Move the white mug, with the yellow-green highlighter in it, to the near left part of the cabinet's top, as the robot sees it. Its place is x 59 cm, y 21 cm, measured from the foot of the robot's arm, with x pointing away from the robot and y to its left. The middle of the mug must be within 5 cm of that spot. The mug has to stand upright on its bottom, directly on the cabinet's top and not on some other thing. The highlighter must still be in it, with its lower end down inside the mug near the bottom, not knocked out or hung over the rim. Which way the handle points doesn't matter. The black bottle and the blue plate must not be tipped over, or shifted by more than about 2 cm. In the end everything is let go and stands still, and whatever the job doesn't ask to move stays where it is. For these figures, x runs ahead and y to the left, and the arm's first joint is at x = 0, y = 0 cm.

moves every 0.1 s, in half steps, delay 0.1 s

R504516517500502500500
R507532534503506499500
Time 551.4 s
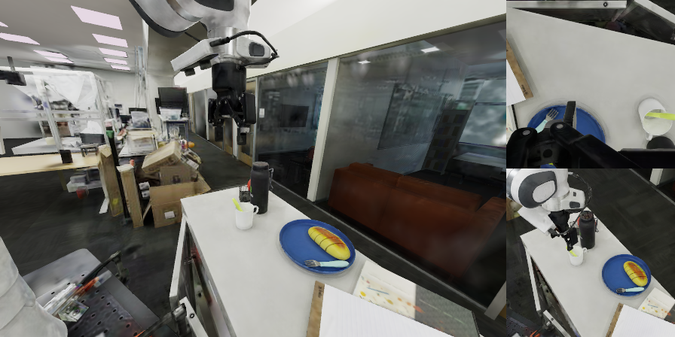C519 R489524352499599490433507574089e409427274

R511552555503510499500
R515566572504514500500
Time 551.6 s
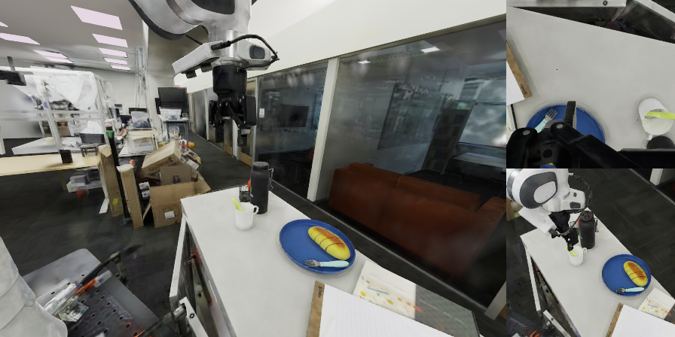C519 R490526354500600490434507575089e411426276

R513570577504514500500
R515570582504516500500
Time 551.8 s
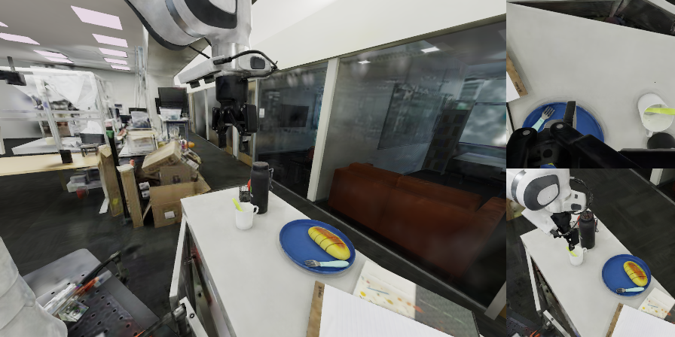C519 R491530358500600491435507576089e413426279

R517568583504516500500
R517564583506516501500
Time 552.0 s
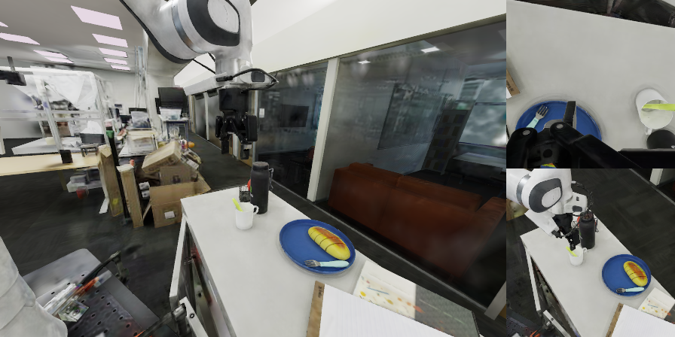C519 R492536362500600491437507578089e417426284

R519566584506516501500
R519568584506518501500
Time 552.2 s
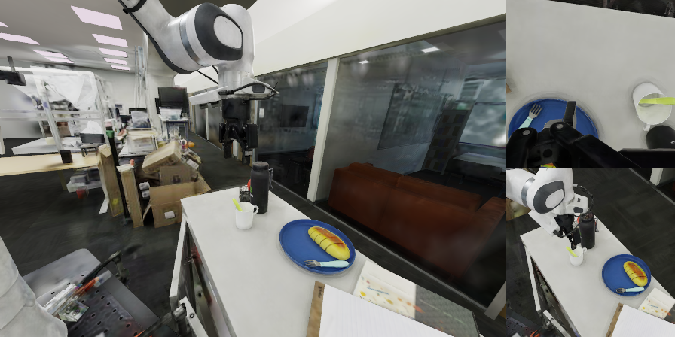C519 R493540368500600492440506580089e421426289

R518566580506516501500
R516570581506516501500
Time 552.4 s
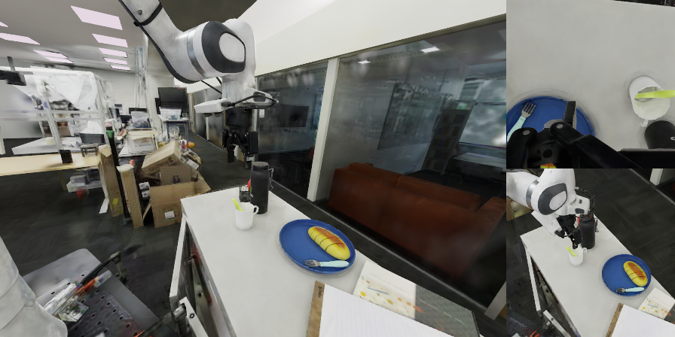C519 R494545372500600494442505581089e424427294

R516572581506516501500
R515572578506518501500
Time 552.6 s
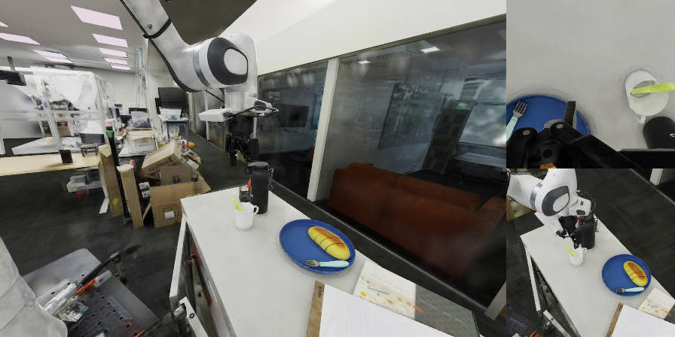C519 R495552378500600495445504584089e429428300

R515576576506518501500
R515578572506518501500
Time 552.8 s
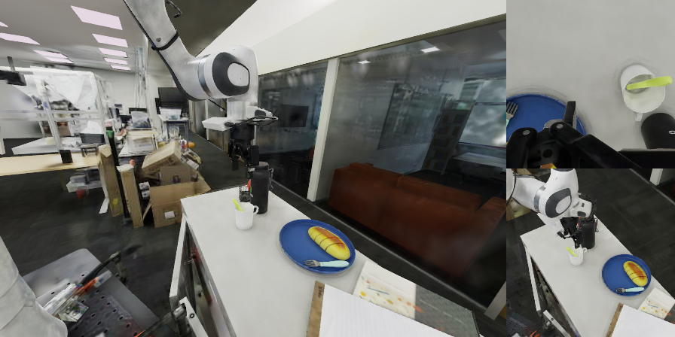C519 R496557383500600496448504585089e432430305

R515576567506516501500
R510556552504512502500
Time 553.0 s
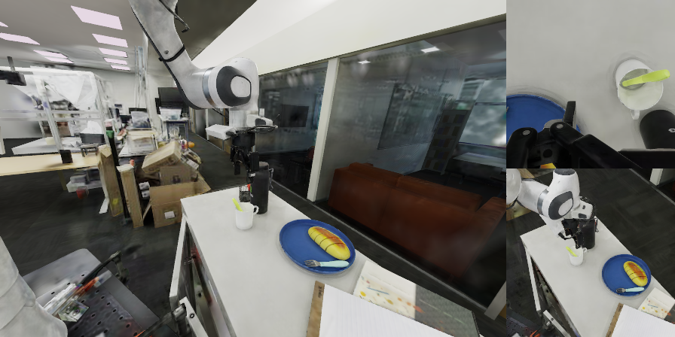C519 R497561386500600497450503587089e435432308

R507548544504512502500
R506540537504512500500
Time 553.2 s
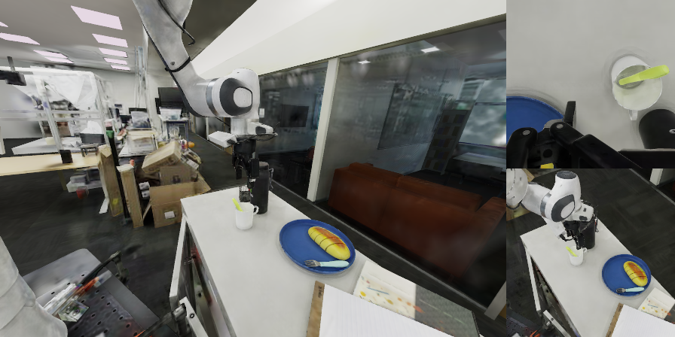C519 R498566389500600497452503588089e438434312

R505536535506510501500
R503534529506510501500
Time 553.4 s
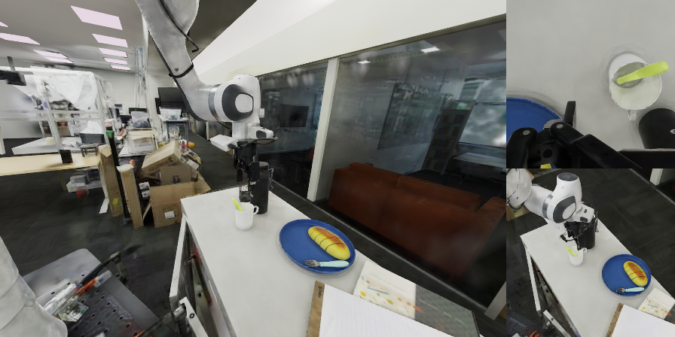C519 R498570391500600497454502589089e440436315

R502530527504508500500
R501524522504508500500
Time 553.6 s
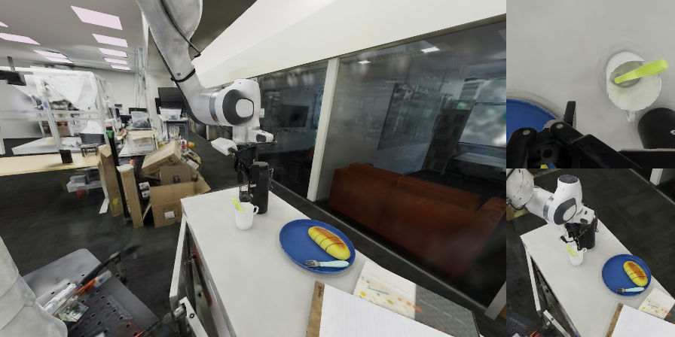C519 R499572392500600498455502589089e441436317

R500522522504508500500
R499520517504508500500
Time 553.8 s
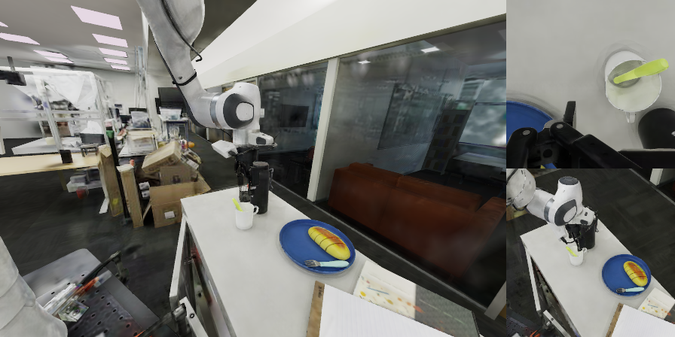C519 R499574393500600498456502590089e442438318

R500518515504508500500
R500518515504508502500
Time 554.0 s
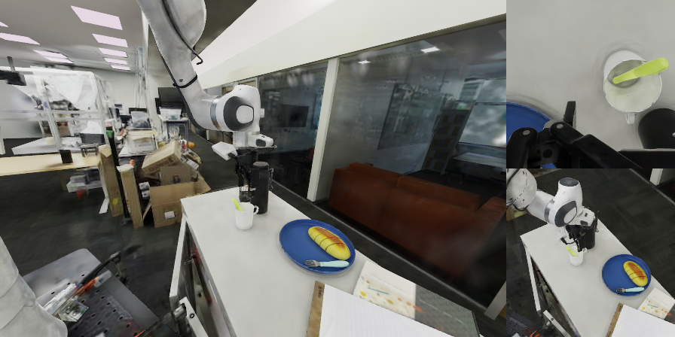C519 R499576393500600498456502590089e442438319

R498512514504506502500
R498508514504506502500
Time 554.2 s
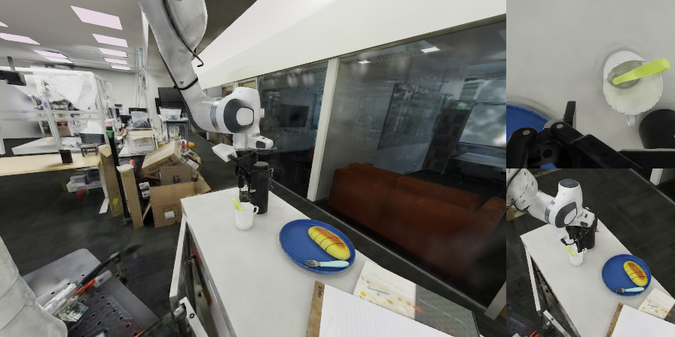C519 R499577393500600498457501590089e443439319

R499504513
R499500513
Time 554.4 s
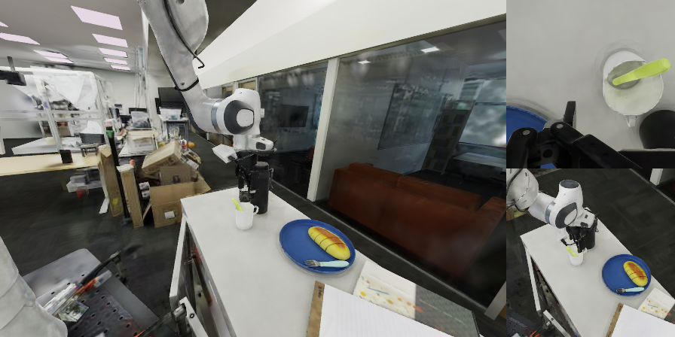C519 R499578393500600498457501590089e443439320

R499498513
R498498510
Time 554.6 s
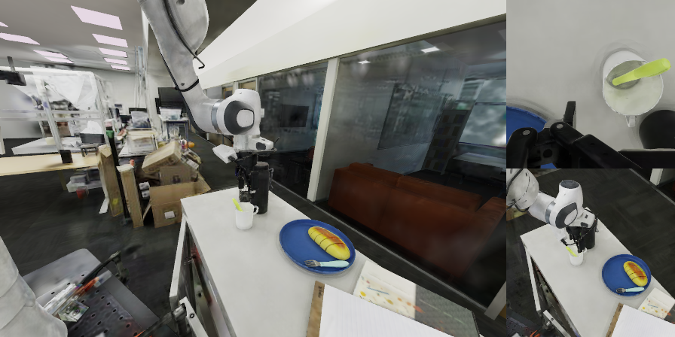C519 R499578394500600499458501591089e443439320

R498500510
R498500506
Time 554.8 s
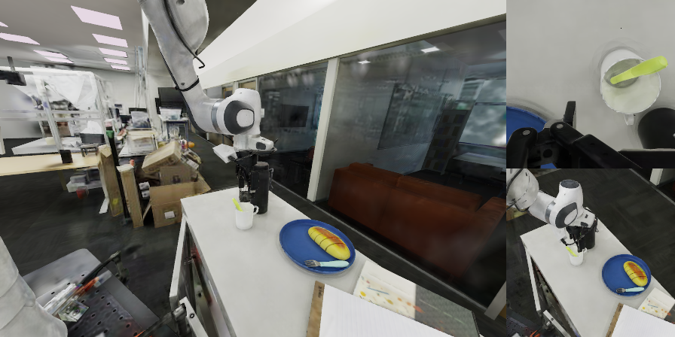C519 R499577394499600500459500591089e443439320

hold
hold
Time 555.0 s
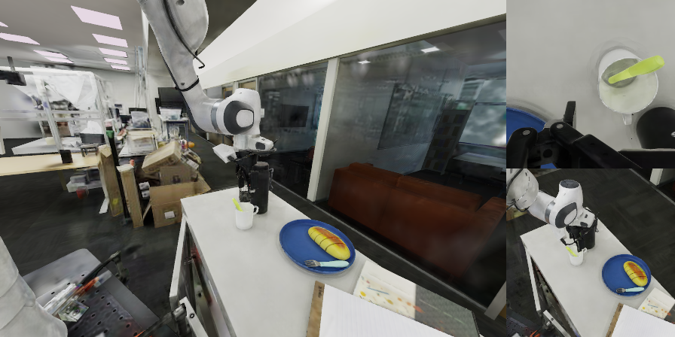C519 R499577395499600500459500591089e443439320

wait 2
R503524519
R506548537
R505546535
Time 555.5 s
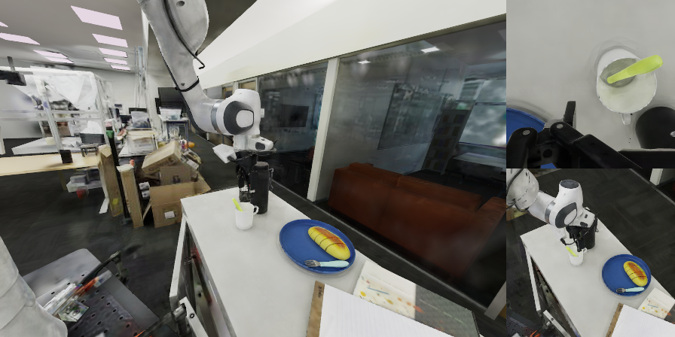C519 R499579396499600500459499591089e444440322

R504564526
R504568515
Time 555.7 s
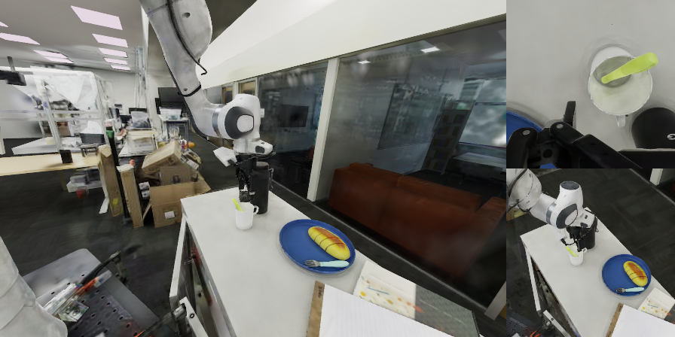C519 R499582398499600500459499591089e445442324

R504560506
R503556503
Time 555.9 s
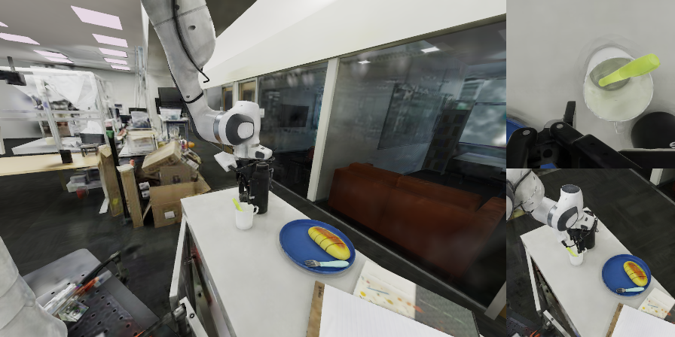C519 R499587399499600500459499591089e447445326

R504546502
R502538501
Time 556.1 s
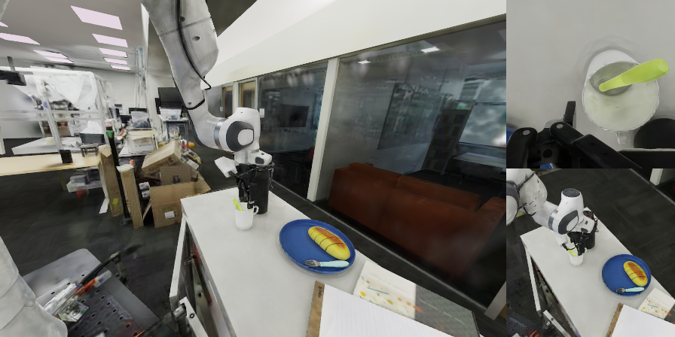C519 R499592399499600500460499591089e449447329

R502526501
R501520498
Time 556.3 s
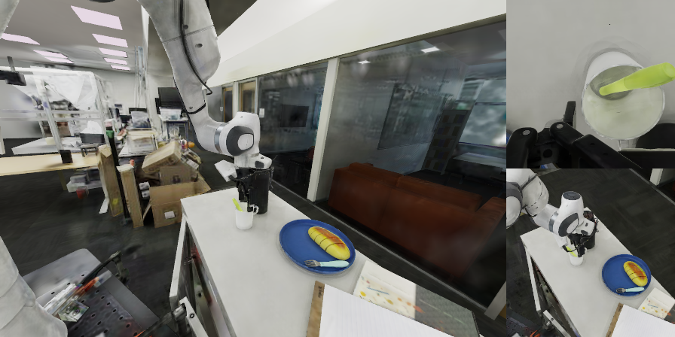C519 R499595399499600500460499591089e450449330

R501516498
R500516496
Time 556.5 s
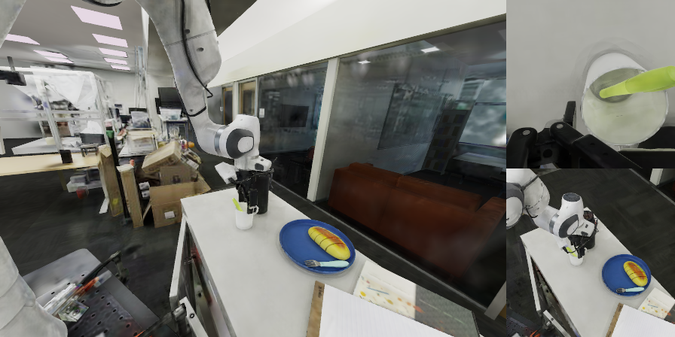C519 R499596399499600500460499591089e450449331

R500518496
R498518495
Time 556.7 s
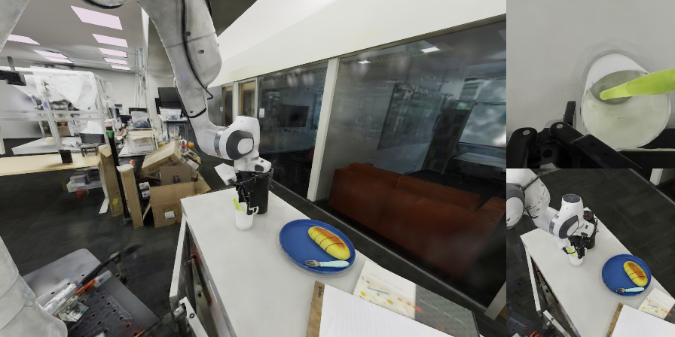C519 R499597399499600500460499591089e451450331

R497518492
R499512493
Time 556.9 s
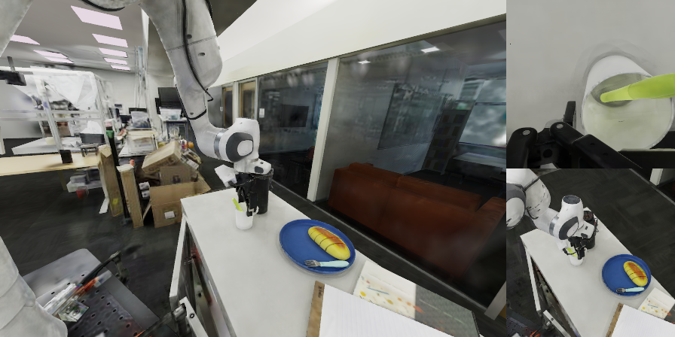C519 R499599399499600500460499591089e451451332

R498506495
R500502496
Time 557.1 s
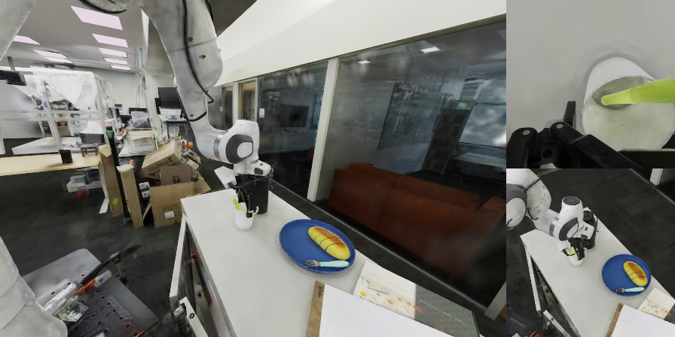C519 R498600399499600500460499591089e451451332

R500498496
R500498496
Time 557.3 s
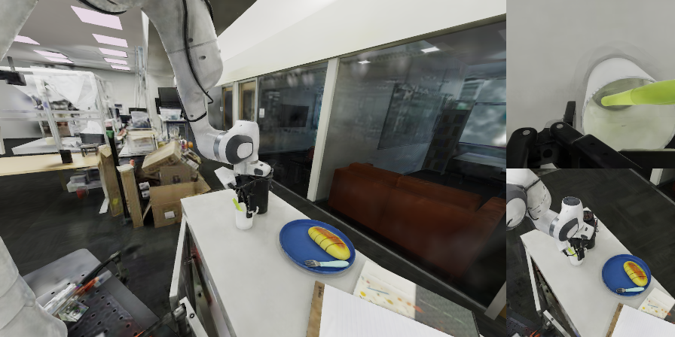C519 R498600399499600500460499591089e451451332

R500498496
R500498496
R500498496
R501498494
R502498494
R502498494
R502498494
R500498496
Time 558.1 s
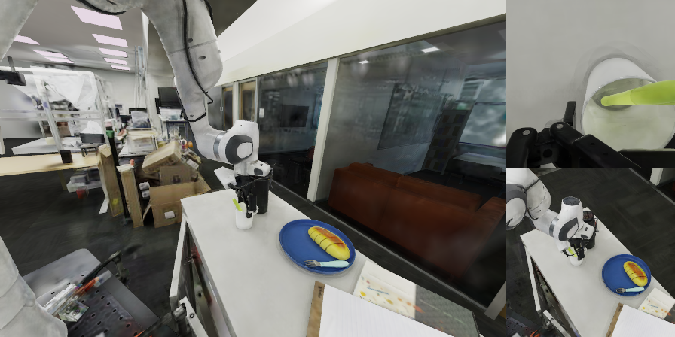C519 R498600399499600500460499591089e451451332

R500498496
R499498497
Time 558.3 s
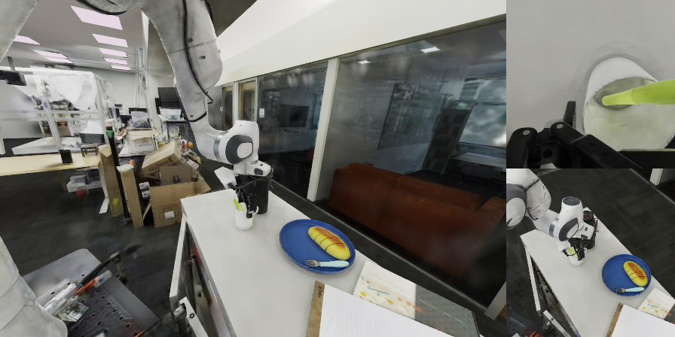C519 R498600398499600500459500591089e451451332

R499498497
R499498497
hold
R499496497
R501496498
R501496498
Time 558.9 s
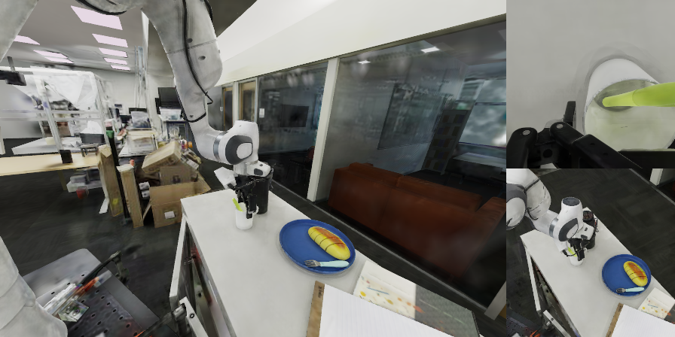C519 R498600398499600500459500591089e451451332

hold
hold
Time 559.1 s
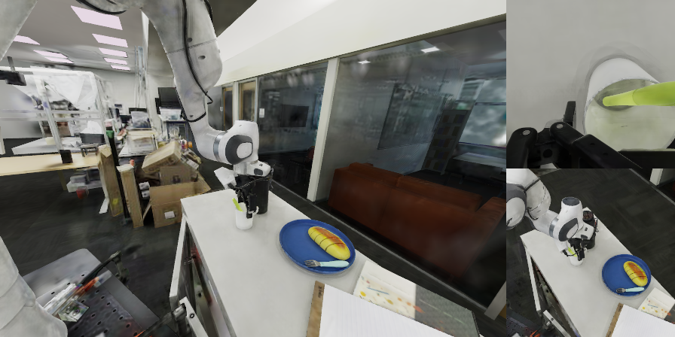C519 R498600398499600500459500591089e451451332

hold
hold
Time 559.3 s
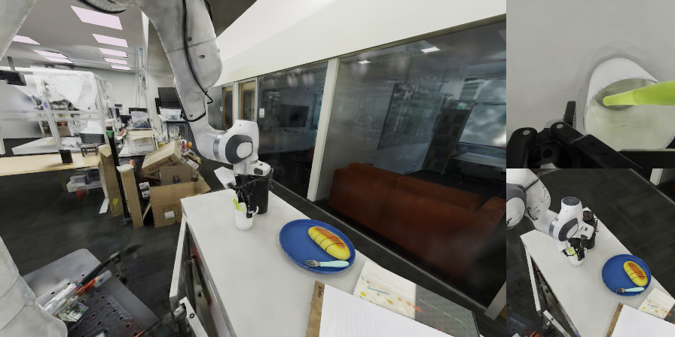C519 R498599398499600500459500591089e451451332

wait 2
R500500500500500500460
R500500500500500500460
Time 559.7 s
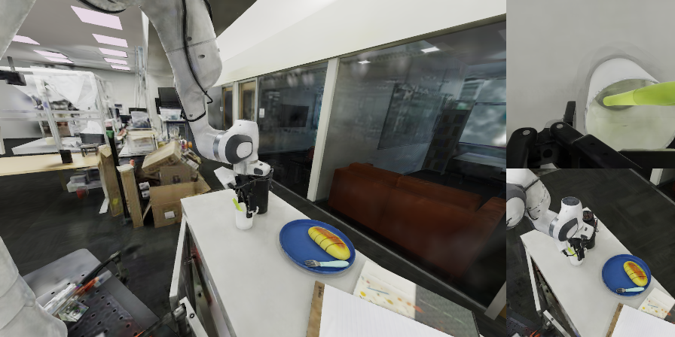C519 R498599398499600500459500591087e451451332

R500500500500500500460
R500500500500500500460
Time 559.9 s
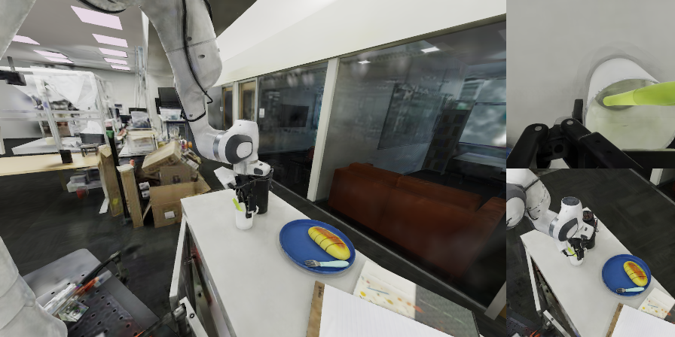C519 R498599398499600500459500591075e451451332

R500502500500500500460
R500502500500500500460
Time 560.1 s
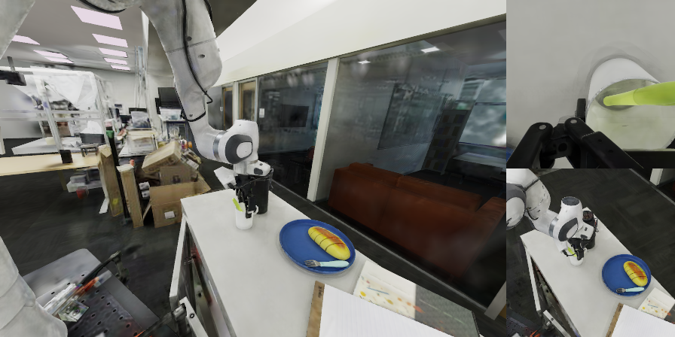C519 R498599398499600500459500591073e451451332

R500502500500500500460
hold
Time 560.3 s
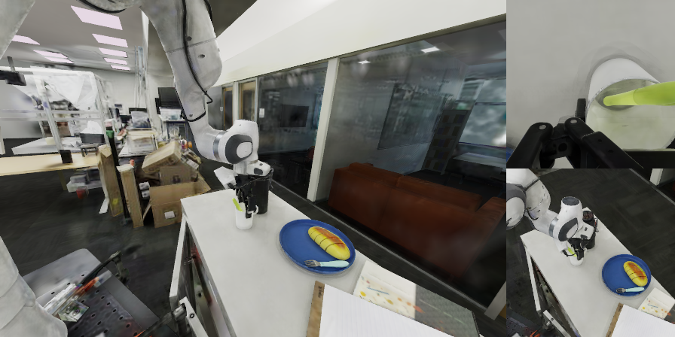C519 R498599398500600500459500591073e451450332

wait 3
R498492499
R497482497
R493460497
R490438498
R469420511
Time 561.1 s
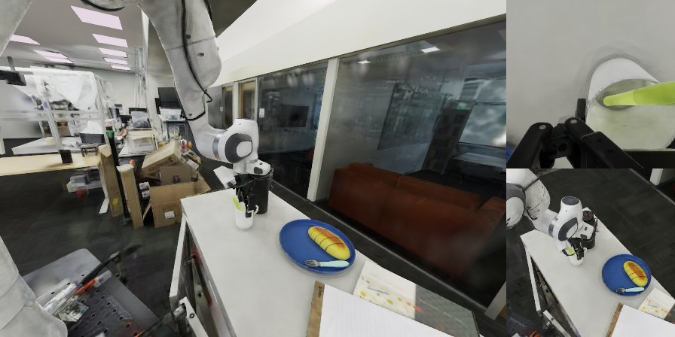C519 R499597398500600501459499591073e450449331

R448410521
R425426533
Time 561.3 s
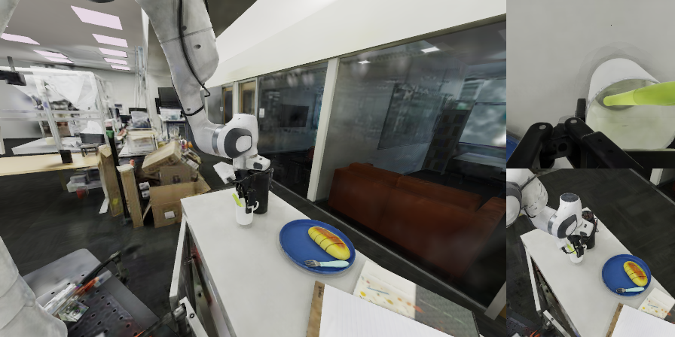C519 R498593399501600501459499591073e448447329

R412446543
R416468540
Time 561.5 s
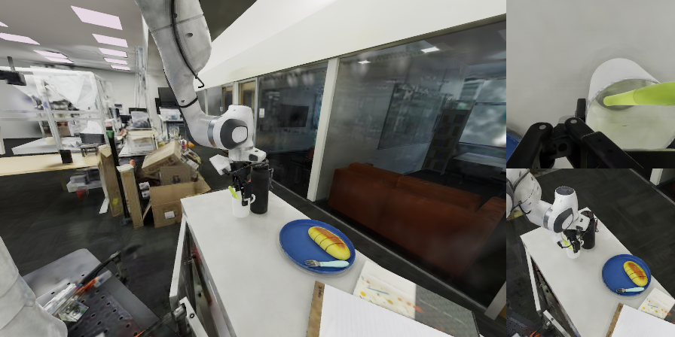C519 R491586404501600502459499591073e444444328

R417486543
R420494544
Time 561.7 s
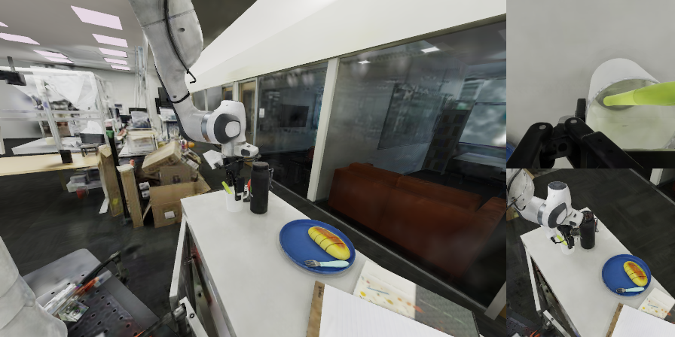C519 R485585407501600502459499591073e441443328

R427496543
R427496549
